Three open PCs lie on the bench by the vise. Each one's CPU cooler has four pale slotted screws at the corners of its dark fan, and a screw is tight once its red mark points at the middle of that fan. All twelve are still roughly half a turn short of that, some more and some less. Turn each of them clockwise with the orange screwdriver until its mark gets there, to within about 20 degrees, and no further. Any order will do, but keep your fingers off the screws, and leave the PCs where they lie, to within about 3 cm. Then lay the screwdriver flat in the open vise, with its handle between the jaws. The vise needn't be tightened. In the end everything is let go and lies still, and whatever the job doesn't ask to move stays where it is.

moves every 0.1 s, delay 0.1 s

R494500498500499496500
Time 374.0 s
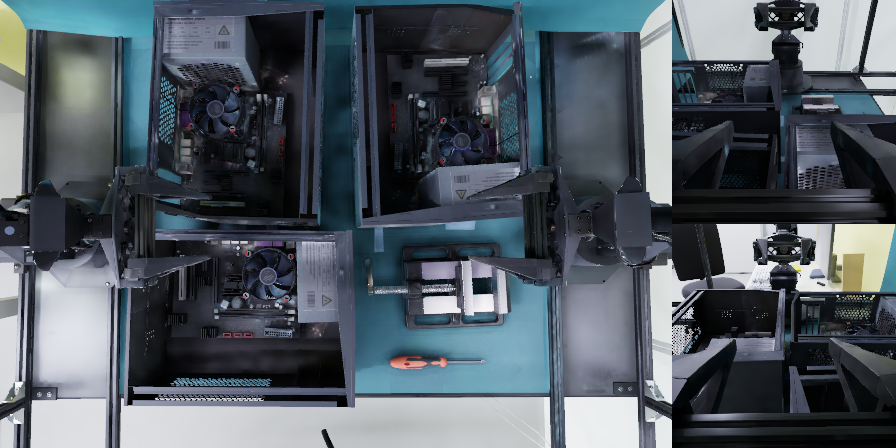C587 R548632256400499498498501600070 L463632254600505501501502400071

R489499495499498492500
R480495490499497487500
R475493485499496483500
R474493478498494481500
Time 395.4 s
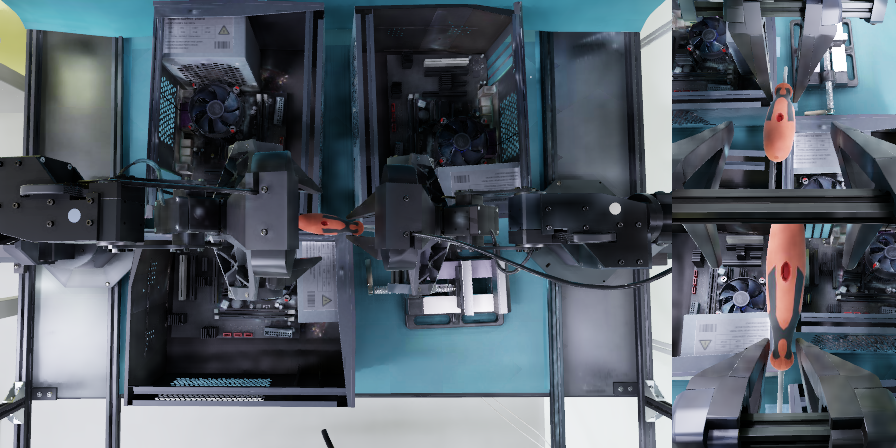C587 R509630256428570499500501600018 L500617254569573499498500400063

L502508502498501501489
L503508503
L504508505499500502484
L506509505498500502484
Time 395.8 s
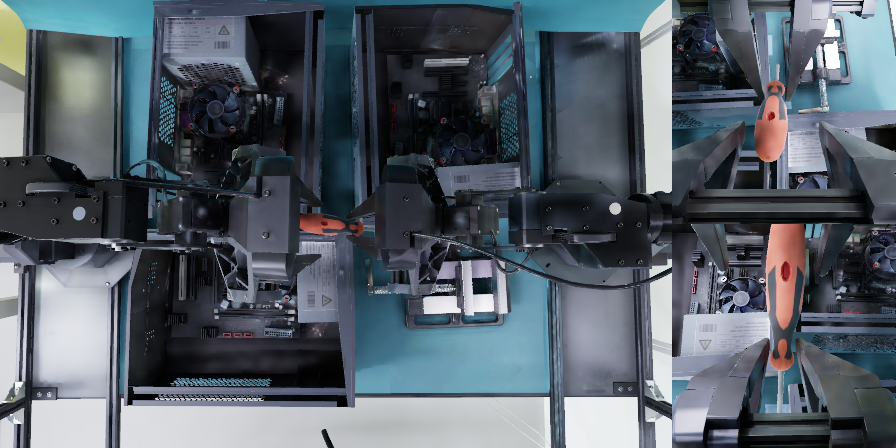C587 R509630256428570499500501600018 L500619253568573496495498400046

L507510506498501502491
L506508506499500501461
L504505505499499501462
L503504502499499501477
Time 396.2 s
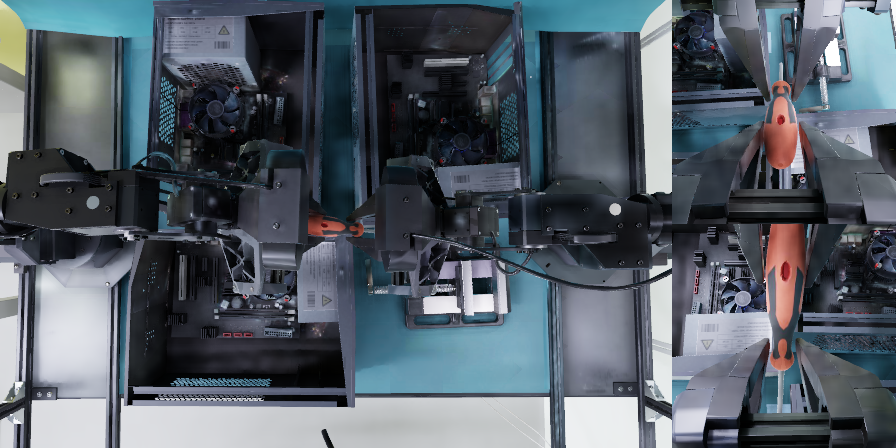C587 R509630256428570499500502600018 L501620254567574494495497400022

L503504501499500501479
L503504501499500501479
L503504501499499501479
L503504501
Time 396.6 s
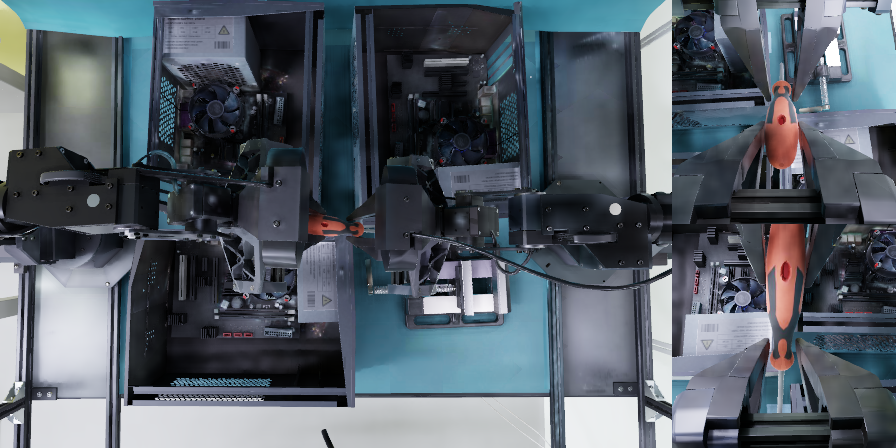C587 R510630256429570499500502600018 L501620254567574494494497400022

L502503501
L502503501
L502503501
L502503501
L502503501
L502503501
L502503501
R500500501500500501525 L502503501
R499500501500500501525 L502503501
R500501500500500500519 L502503501
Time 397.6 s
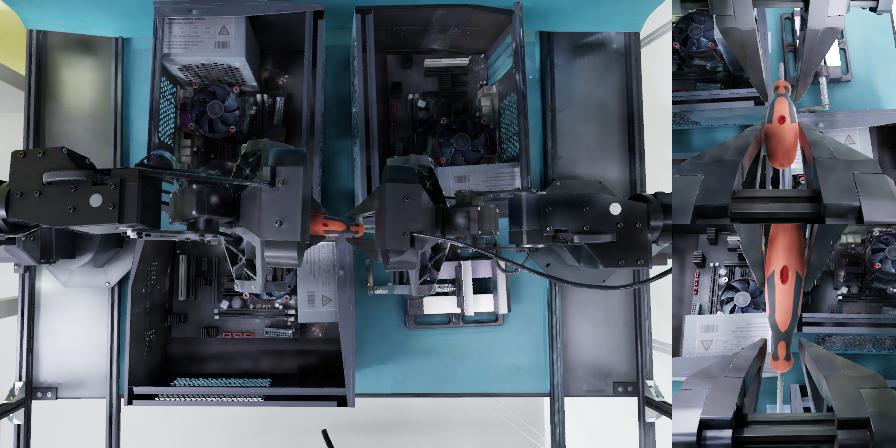C587 R509629257427569500501501600039 L502622254567574494495496400022

R503503496
R503503496 L500497501
R502503496 L500497500
R501502496 L500497500
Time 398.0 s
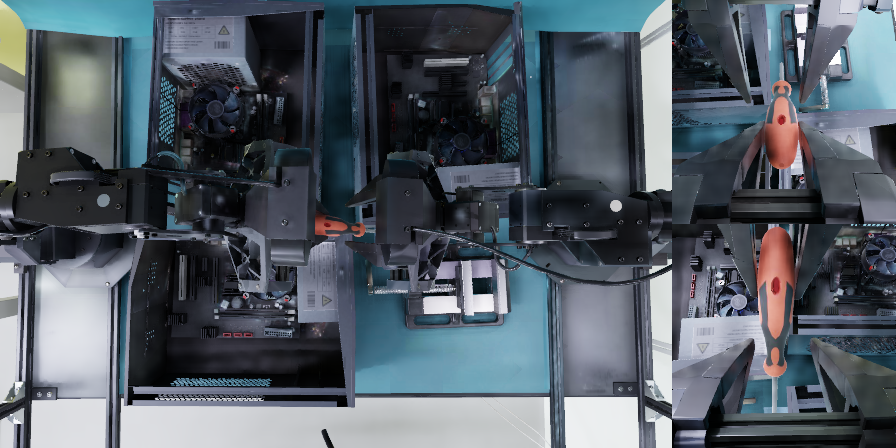C587 R509629257428569500501501600042 L502622254566575494495496400022

R508496496 L500497501
R515488498 L501498500
R524481499 L500498500
R530477500 L500498500
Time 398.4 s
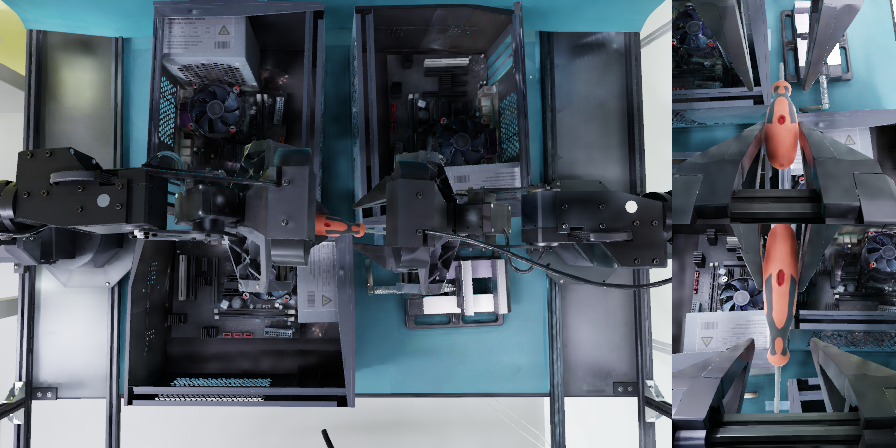C587 R514625257428569499501501600042 L502622254566575494495496400022

R529479499
R532488499 L500497499501501502490
R536495499 L500495498501501505490
R540498499 L500495497501501506490
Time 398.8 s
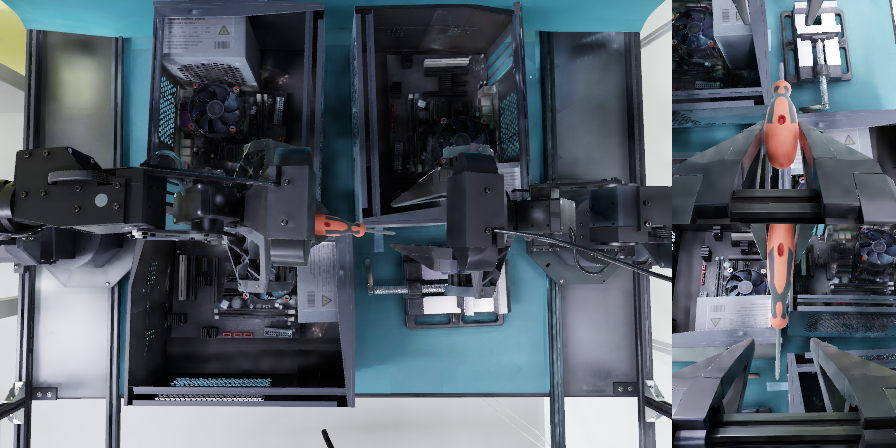C587 R526618257427569499500501600042 L502620254565576494495496400022

R528501500 L500498496501501505490
R527504499 L501497495502502508490
R532506499 L502495493502502511490
R538505499 L502494492502502514490
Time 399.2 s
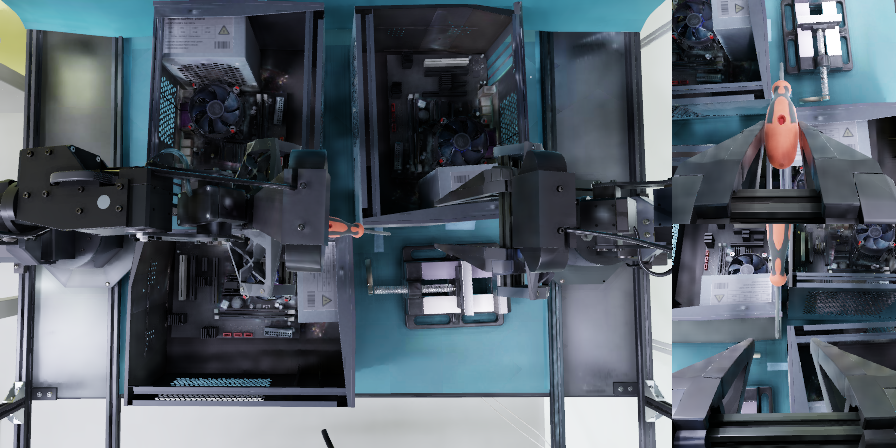C587 R538617256427568499500501600042 L503619253558581495494498400022

R527505499 L501495494502502510490
R524507499 L501494493503502513490
R525508500 L502492492503503518490
R516507500 L503492488503504522490
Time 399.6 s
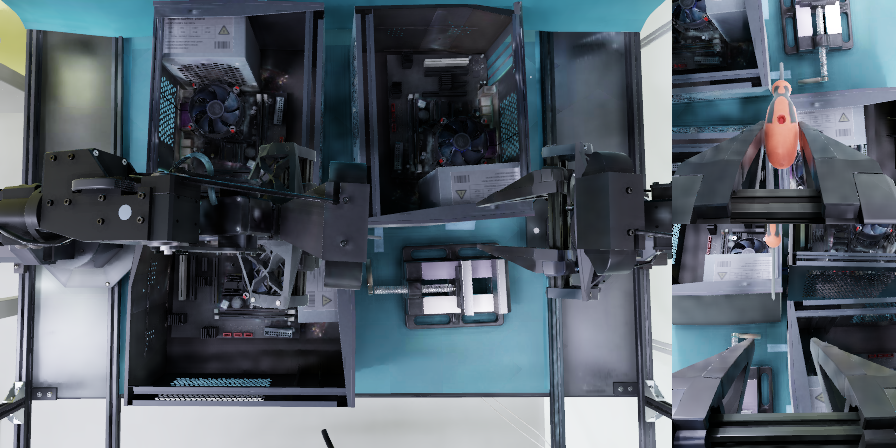C587 R547616256426568499500501600042 L504617252547588495492499400022

R506507499 L503492488503504522490
R498509499500500497500 L488494483504506521490
R496509499500500497500 L473497478504509520490
R496509499500500497500 L464498474503511518490
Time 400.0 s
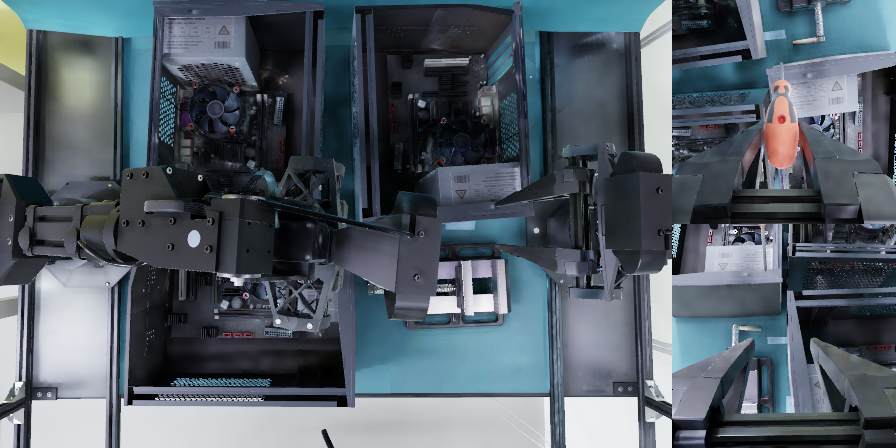C587 R551616256426568499500501600042 L502615246519598497486500401022

R496508500 L462499473503513518490
R496506500 L473500482502509512490
R497504500 L472501484502509510490
R499502500 L467502483502509508490
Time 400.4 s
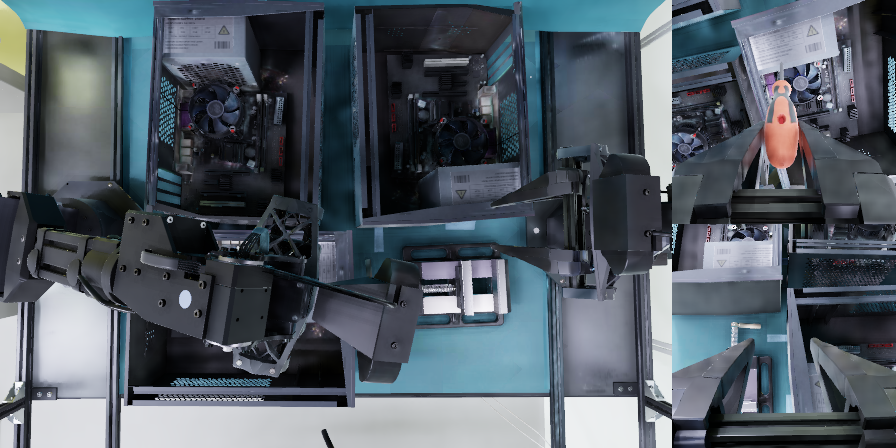C587 R550618256428569499500501600042 L492616238503600498474499403022

L465500484502509507490
L461498483501509504490
L458500484500509502490
L456501485500509501490
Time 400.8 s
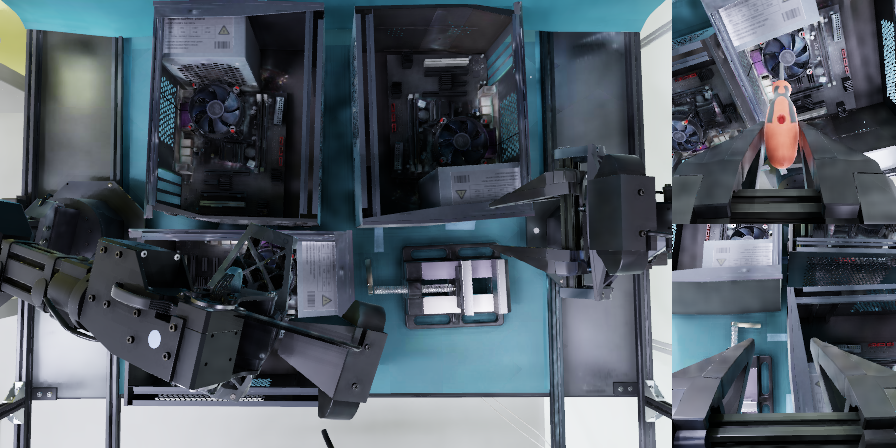C587 R550618256428569499500501600042 L481617232498600499465499406022

L460511487500510501490
L464523488500510501490
L472526491500509501490
L481528495501508501490
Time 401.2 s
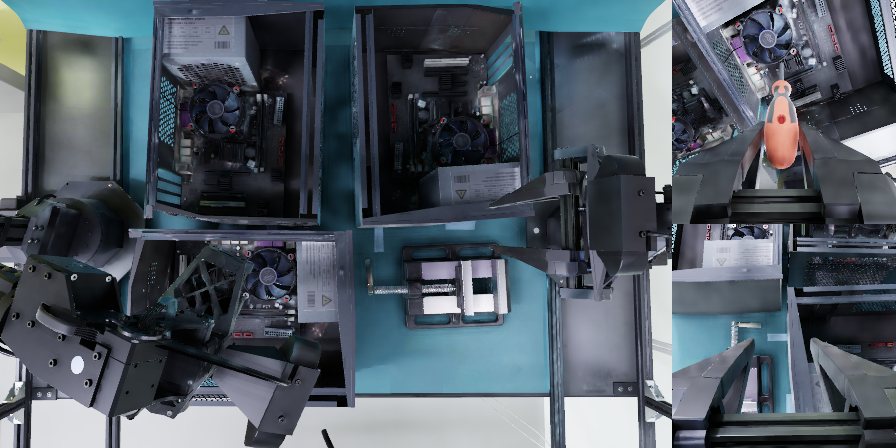C587 R550618256428569499500501600042 L470622227498600499455499411022

L489528498501507501490
L493527500501506501490
L494522501500505501490
L494518501500504501490
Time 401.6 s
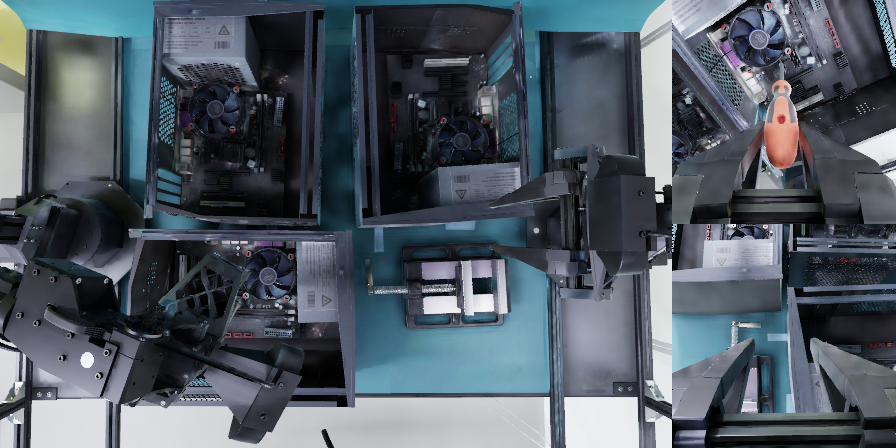C587 R550618256428569499500501600042 L468630227498600500449499414022

L494515501500503501490
L495512501501503502490
L495511501501503502490
L495511500501503502490
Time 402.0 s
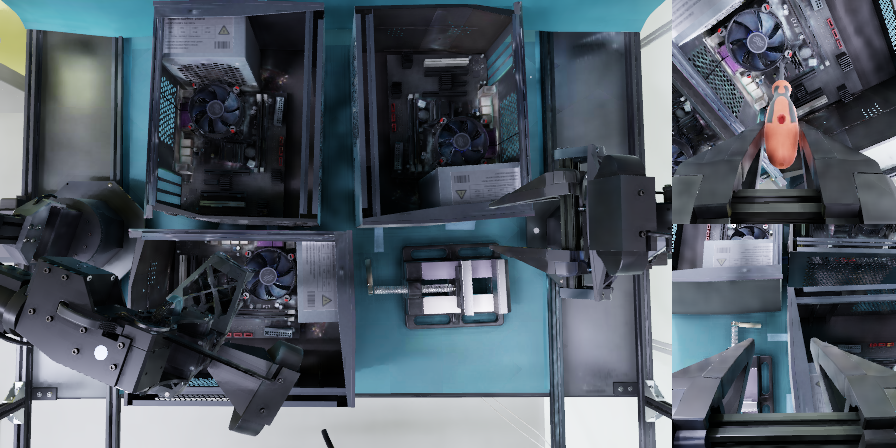C587 R550618256428569499500501600042 L468634227498600500447499415022

L495511500500503501490
L495510501500503501490
L495507501
L495504501
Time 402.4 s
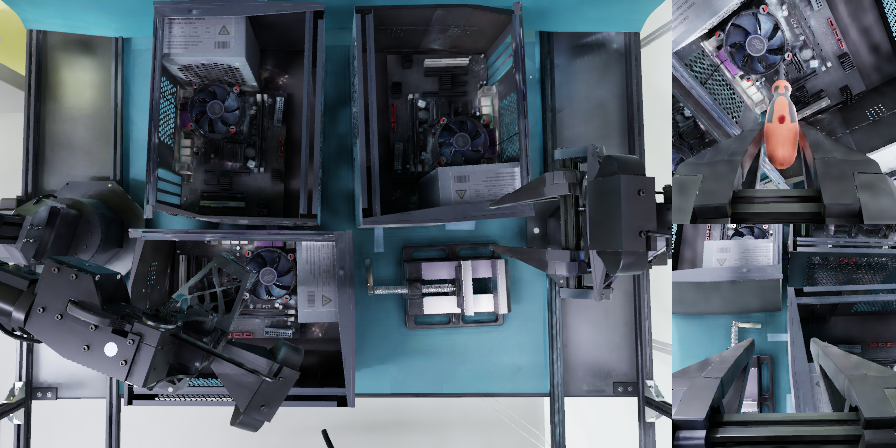C587 R550618256428569499500501600042 L468637227498600500445499417022

L495503501
L495502501
L495502501
L495502501
L496501501
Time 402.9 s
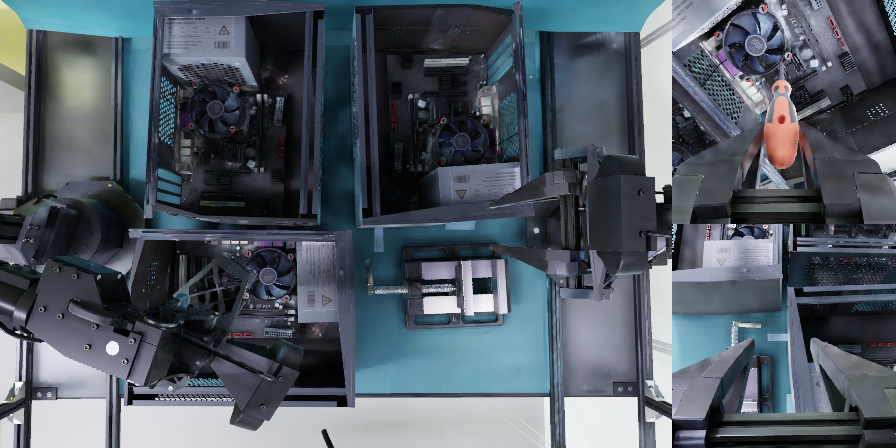C587 R550618256428569499500501600042 L467638227498600500444499417022

L497501500
hold
hold
hold
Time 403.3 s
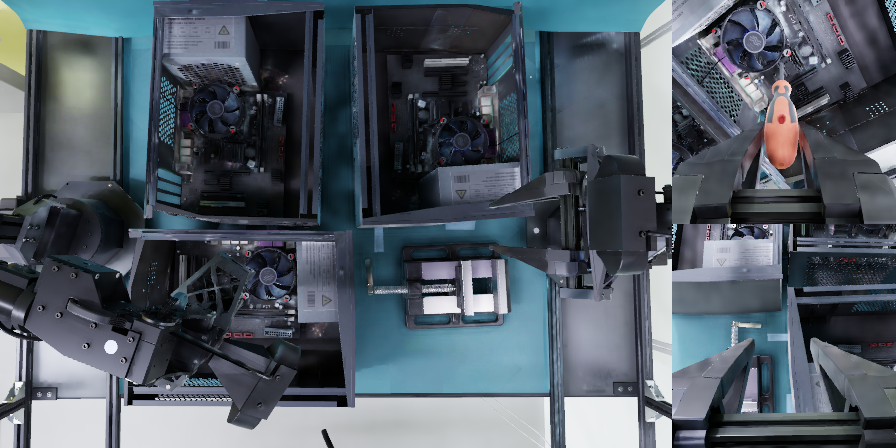C587 R550618256428569499500501600042 L466638227497600500444498417022

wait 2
L500499500500479500490
L500499500500458500490
L500500500500446500490
L500500500500444500490
L501499501500443500490
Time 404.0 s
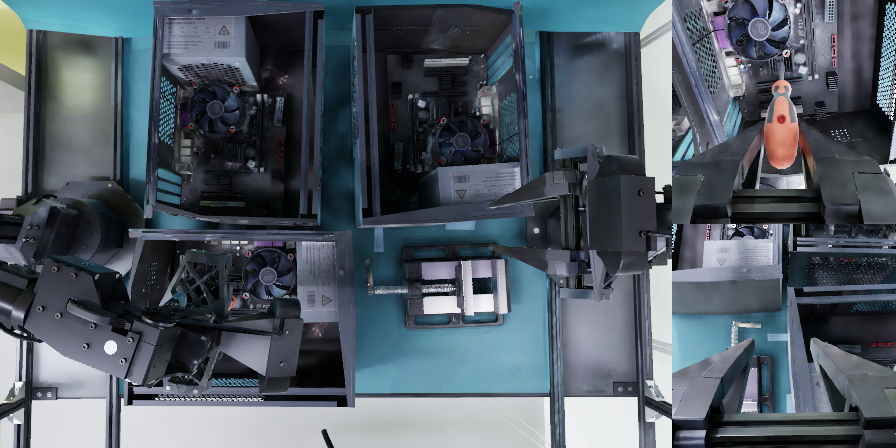C587 R550618256428569499500501600042 L467638227497600498502498400022

L501500501500443500490
L501500502501444500490
L501500502501444500490
L501500502501443500490
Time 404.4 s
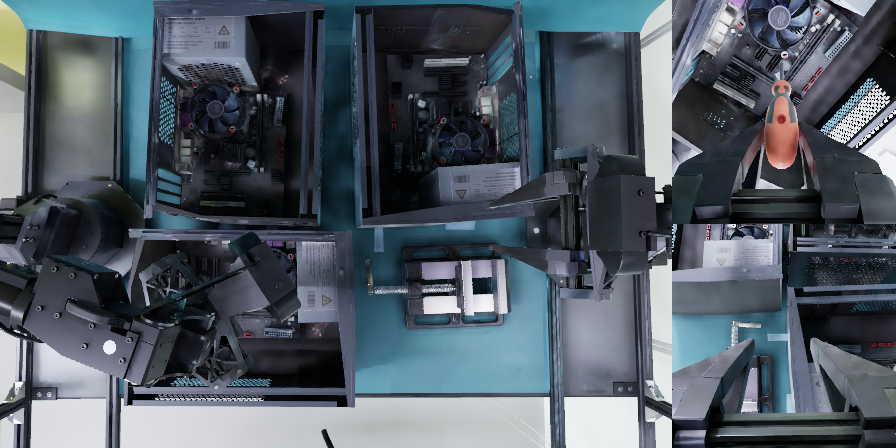C587 R550618256428569499500501600042 L466638228498600497568499427022

L501500502501443500490
L501500502501443500490
L501500503501444500490
L501501503501443500490
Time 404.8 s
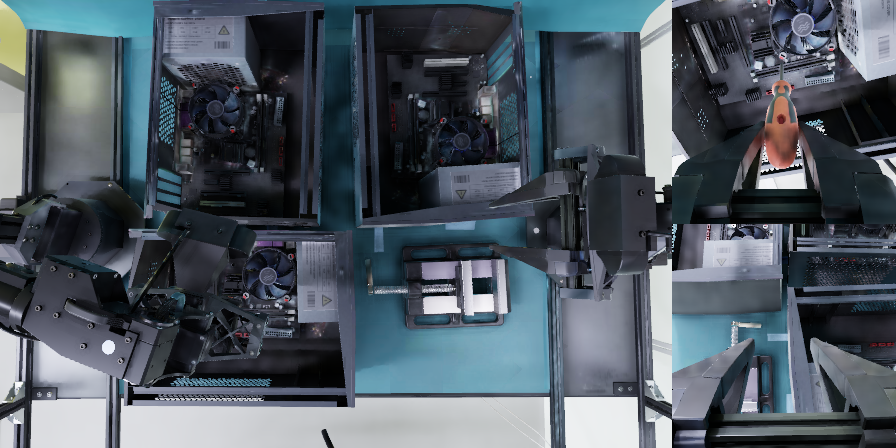C587 R550618256428569499500501600042 L466638229500600497599499483022

L501501503501443500490
L501501502501443500490
L500502502500444501490
L500502502500465501490
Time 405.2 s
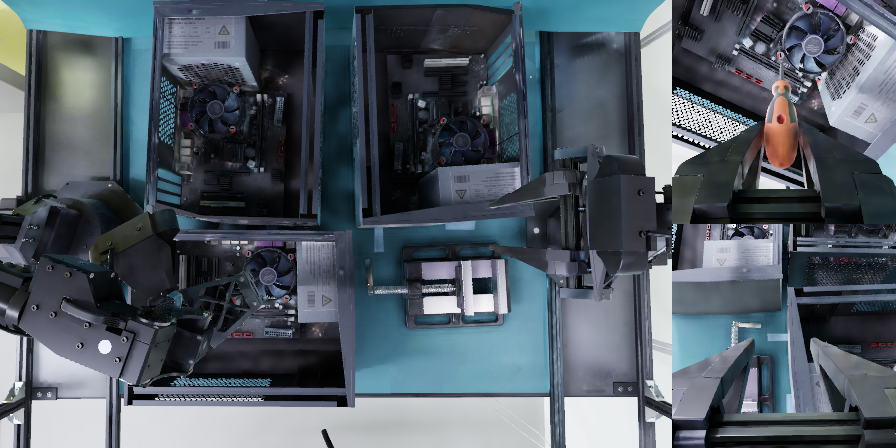C587 R550618256428569499500501600042 L464637229502600498584500554022

L500502502501486501490
L500501502501496500490
L500501502
L500502501
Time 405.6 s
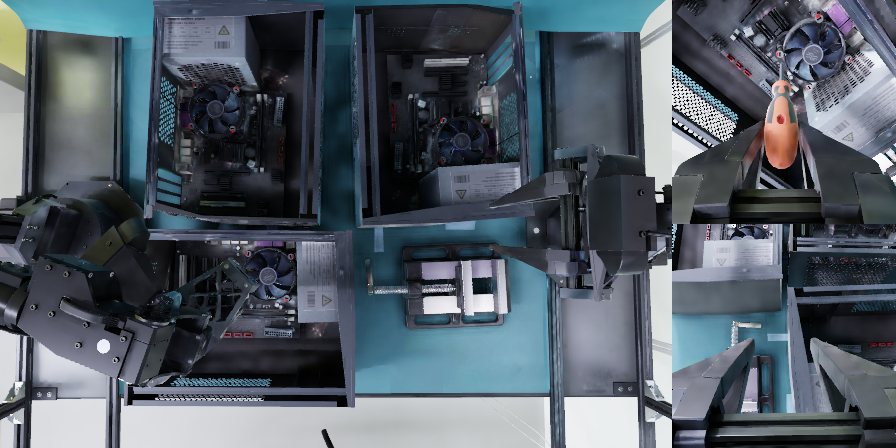C587 R550618256428569499500501600042 L464637229503600498571499570022

L501502501
L501502501
hold
hold
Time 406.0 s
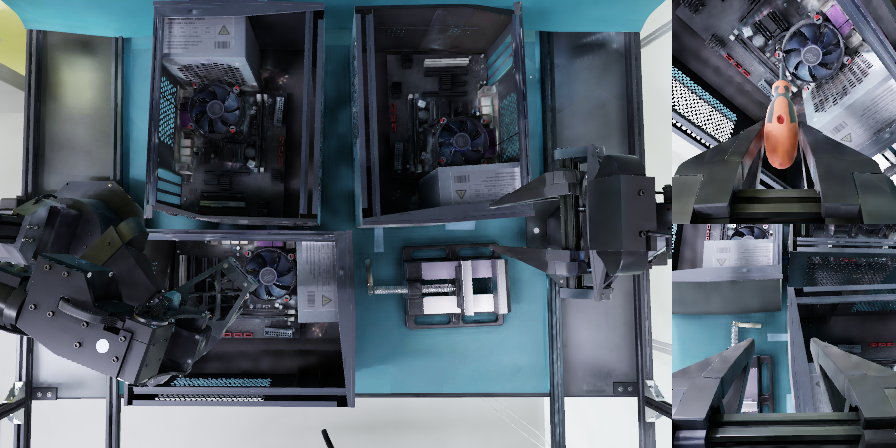C587 R550618256428569499500501600042 L464638229502600499571499570022

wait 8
L500504499
L499509497500501500490
L499512497
L499511496
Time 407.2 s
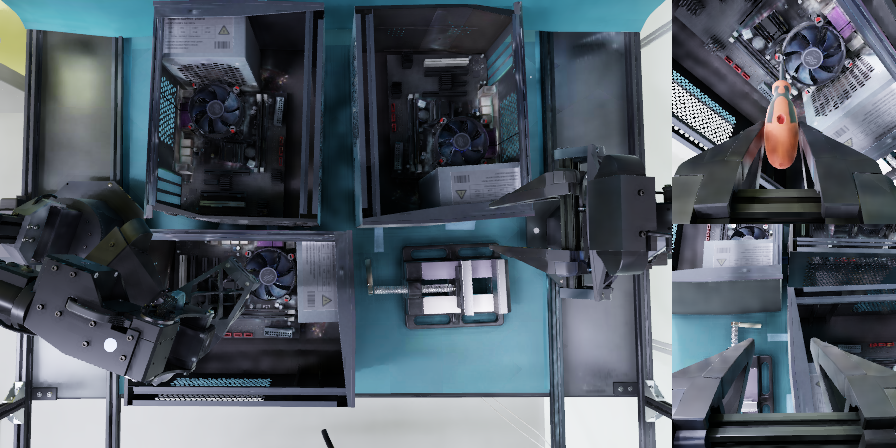C587 R550618256428569499500501600042 L464640229502600499571499571022

L499508497
L499507497
L499507498
L499506498
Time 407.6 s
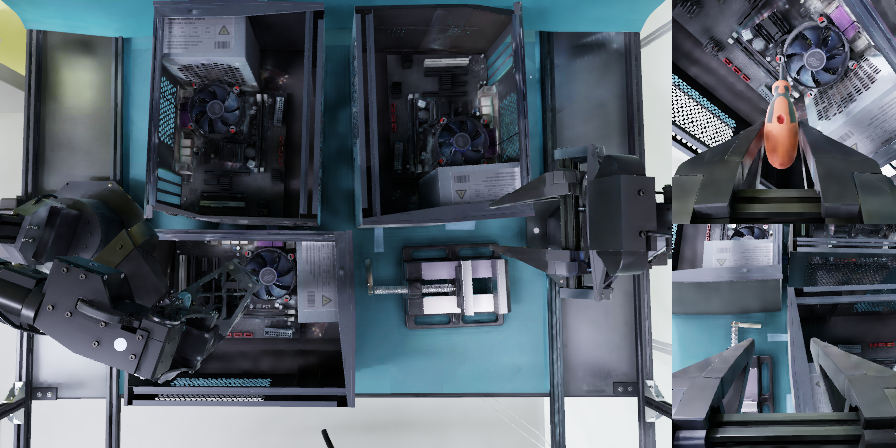C587 R550618256428569499500501600042 L464644228502600499571499570022

L499506499
L499506499
L499504499
hold
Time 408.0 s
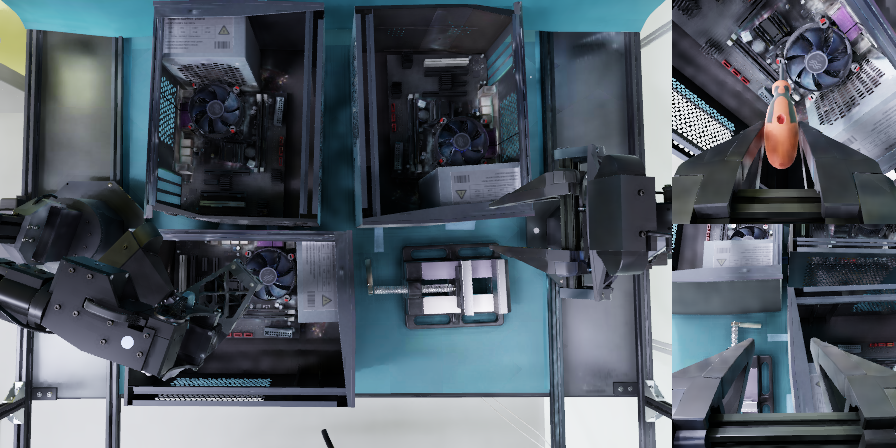C587 R550618256428569499500501600042 L464646228502600499571500570022

hold
L500498499
L499498499
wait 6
L500503500500501500490
L500506499
L500505499
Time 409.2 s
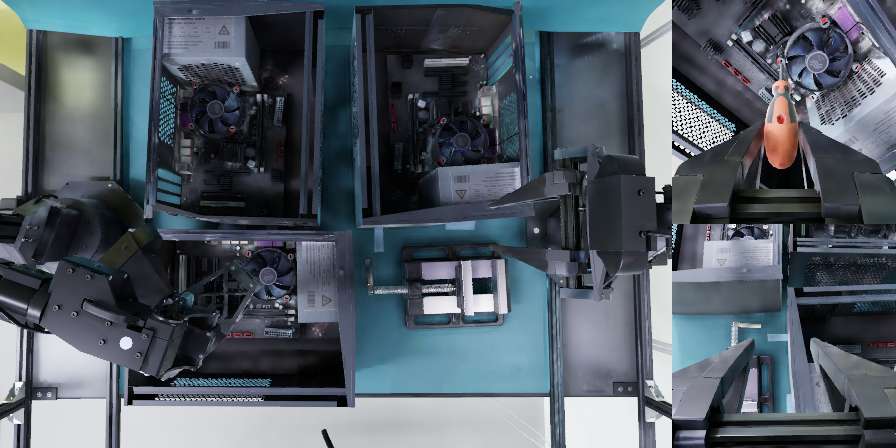C587 R550618256428569499500501600042 L464647228502600499571499570022

L500503499
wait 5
L500502500
hold
hold
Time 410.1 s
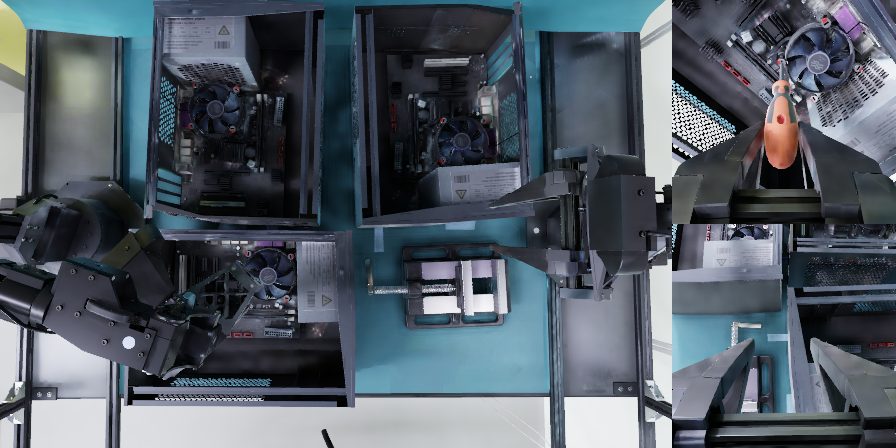C587 R550618256428569499500501600042 L464647228502600499572499570022

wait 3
L500502500
L500503500
L501504500
L501505500
L500504500
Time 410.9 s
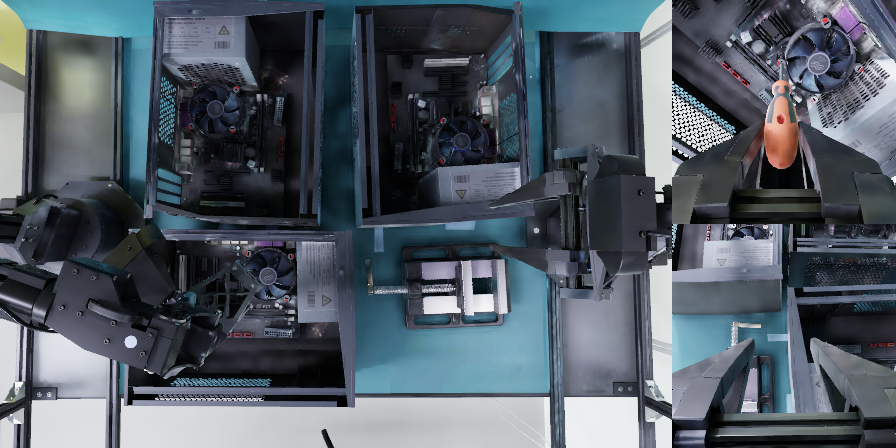C587 R550618256428569499500501600042 L464648228502600499572499570022

L500503500
L500504500
L500503500
L500504500
L500504500
L500503500
L500503500
L500503500
L500503500
L500502499
L500502499500524501490
L500502499500547501490
L500502499500559501490
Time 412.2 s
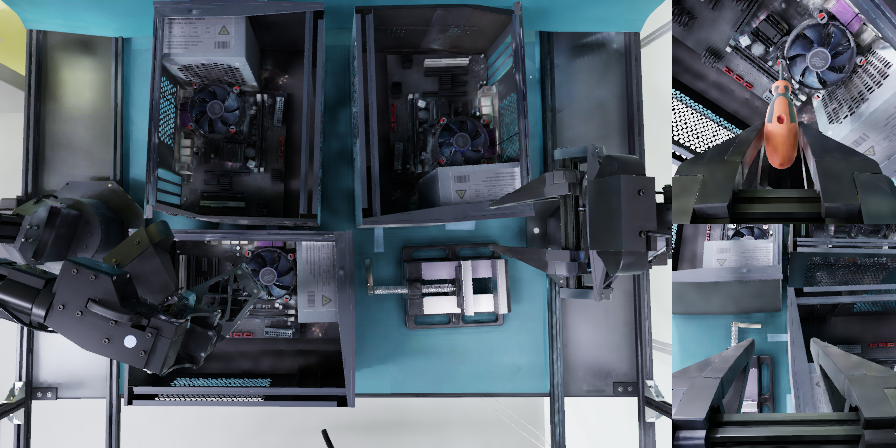C587 R550618256428569499500501600042 L464648228502600498589499546022

L500502499500561501490
L500503499500561501490
L500502499500561501490
L500502500500561501490
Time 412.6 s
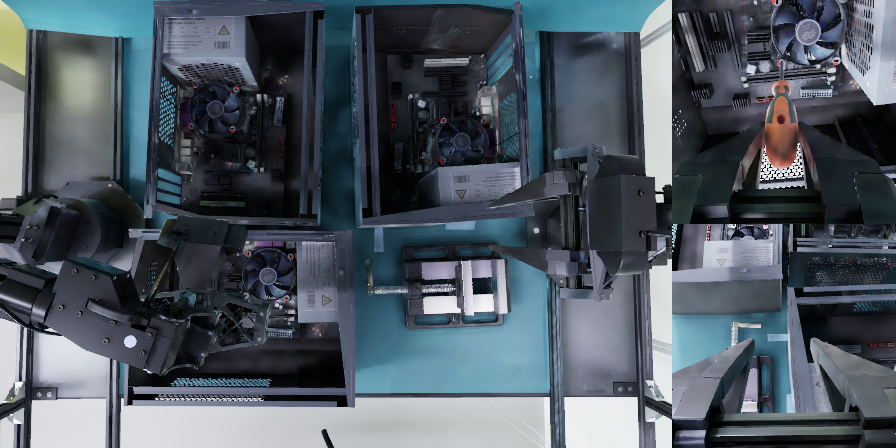C587 R550618256428569499500501600042 L465648228501600497594498467022

L500502500501561501490
L501502500501561501490
L501502499501561501490
L501502500501561501490
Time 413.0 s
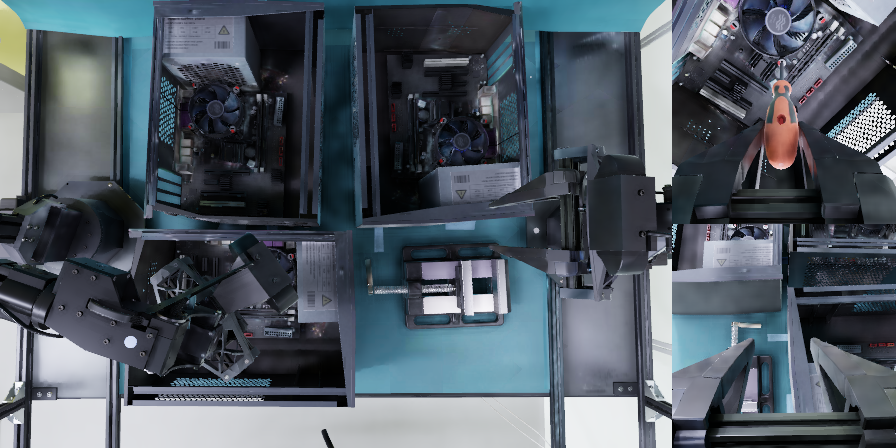C587 R550618256428569499500501600042 L466648227500600498541498409022

L501502500501561501490
L501502500500561501490
L502502500500561501490
L502502500501561501490
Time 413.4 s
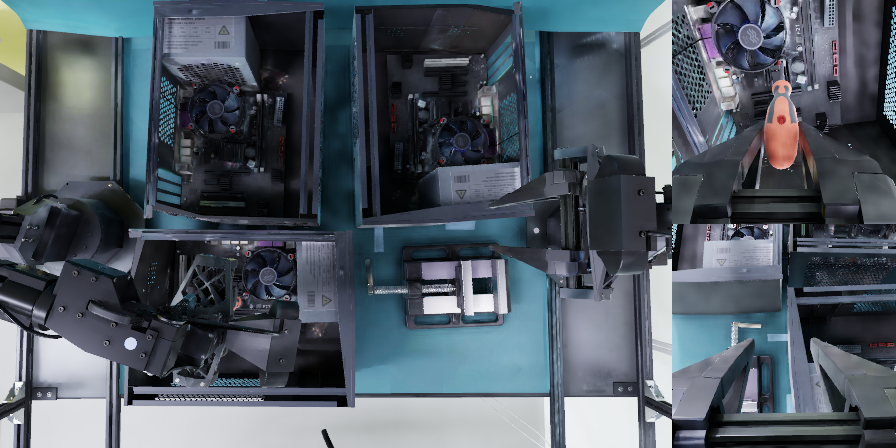C587 R550618256428569499500501600042 L466648225499600499462499408022

L502502499500561501490
L502498499500537501490
L501493499500514501490
L502489500
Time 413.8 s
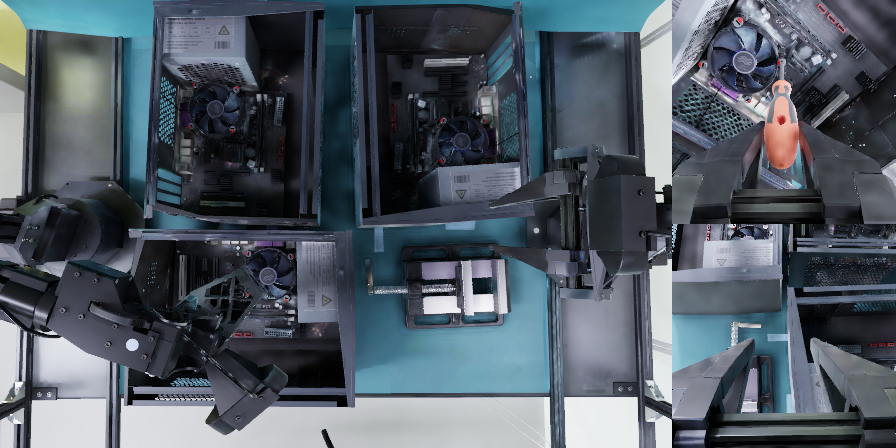C587 R550618256428569499500501600042 L465648225497600501421498439022

L502484499
L503484503500492498490
L504487507501484497490
L505488517501479497490
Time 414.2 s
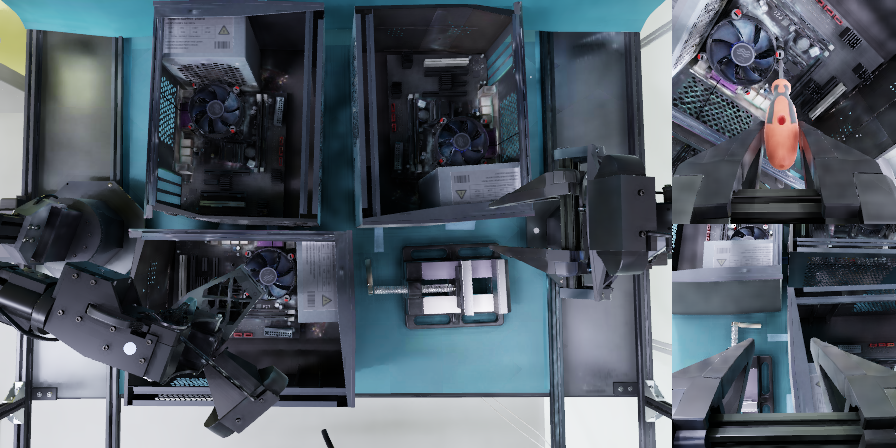C587 R550618256428569499500501600042 L465646226495600503425498434022

L506488526502478497490
L505489522501484496490
L505489521500485496490
L504489520500485496490
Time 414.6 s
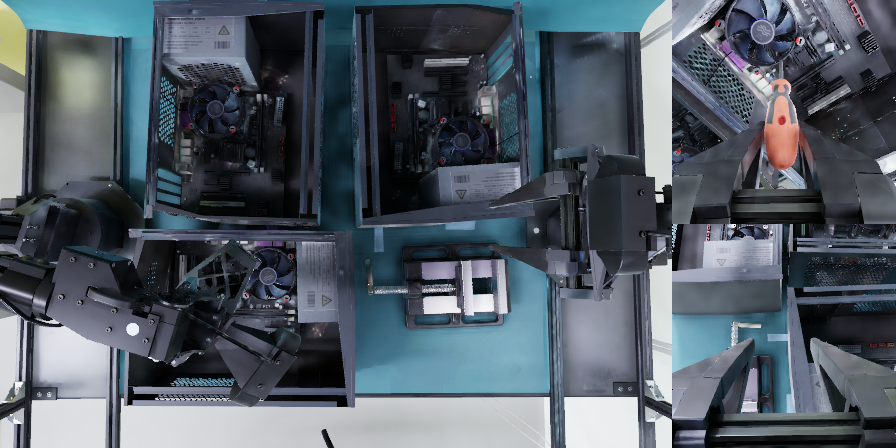C587 R550618256428569499500501600042 L466645233495600505440501420022

L505491522501485496490
L504492516500489496490
L503493512501487497490
L503493511501483497490
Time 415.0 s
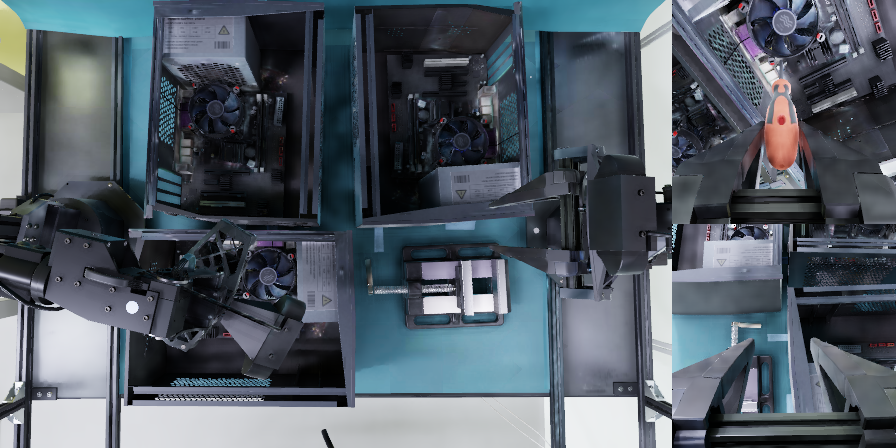C587 R550618256428569499500501600042 L467644238496600506452503412022

L503494511501485497490
L503494508500472496490
L503495505500458495490
L503495503500449494490
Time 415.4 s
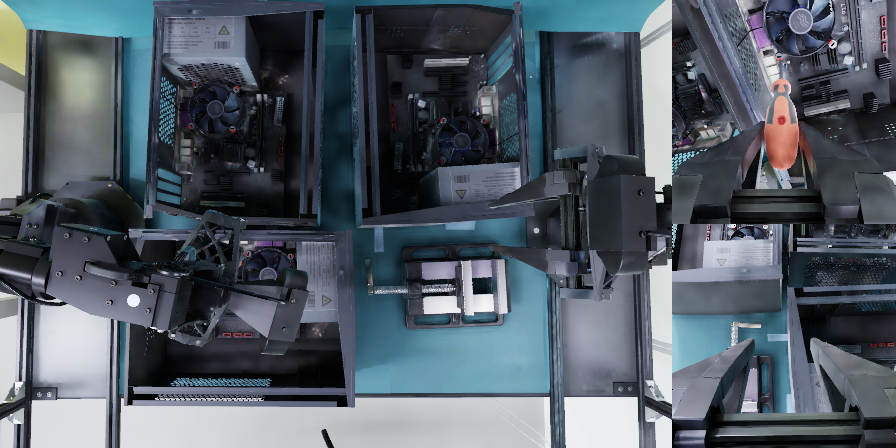C587 R550618256428569499500501600042 L467644240496600506484505401022

L503496503500448494490
L503496503500448494490
L502497503500447494490
L502497504500447494490
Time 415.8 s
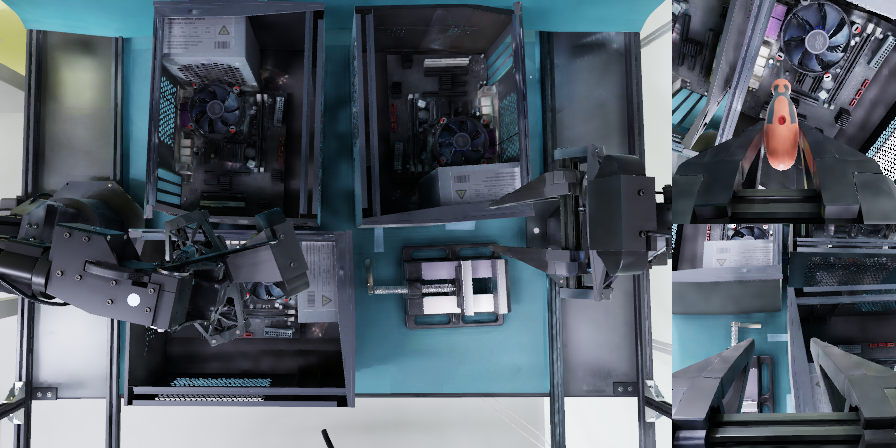C587 R550618256428569499500501600042 L467644241497600505541506409022

L501497504500447495490
L501496504500448495490
L501497505500448495490
L501500504500467496490
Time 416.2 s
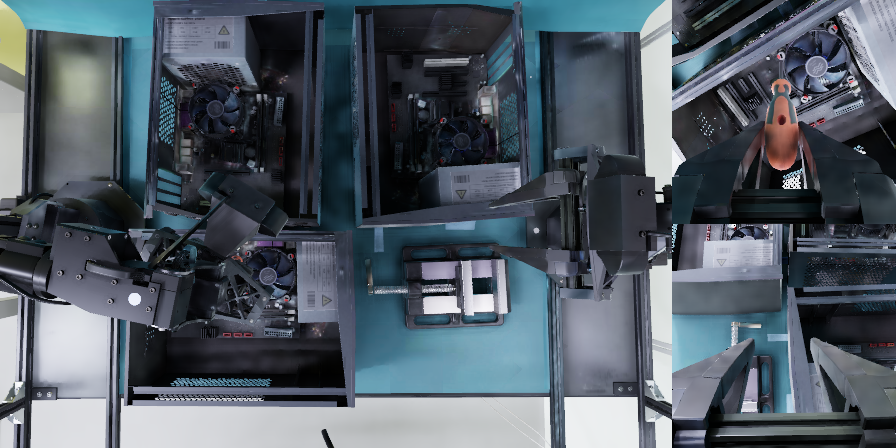C587 R550618256428569499500501600042 L467644242498600504589504454022

L500502504499485497490
L500502504499495498490
L501501504500497498490
L501499504500498498490
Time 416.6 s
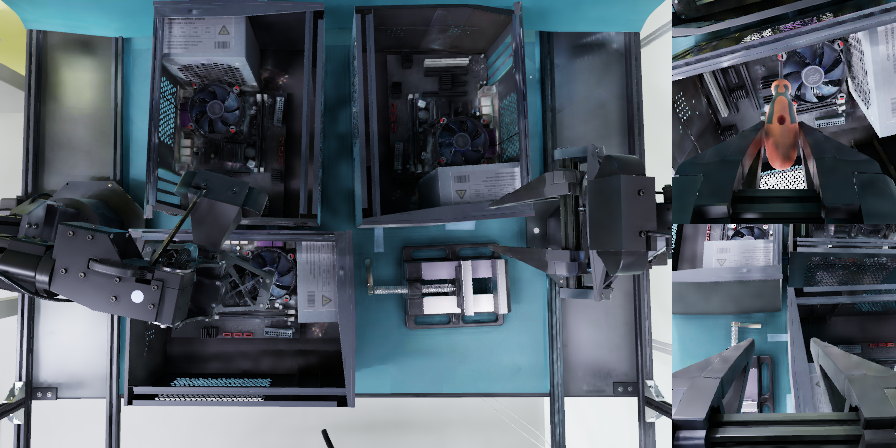C587 R550618256428569499500501600042 L466646242499600504596502472022

L501498504
L501496504
L500496504
L500496504
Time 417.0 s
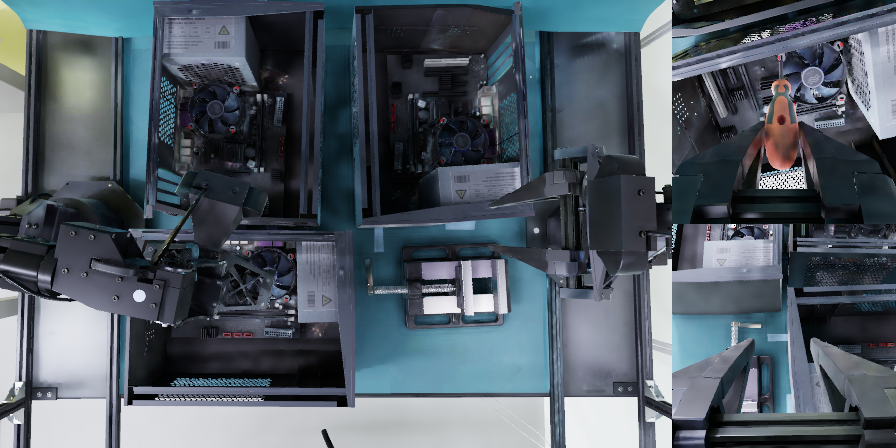C587 R550618256428569499500501600042 L466647242499600504596502472022

L501496504
L501497503
L501498502
L501498501
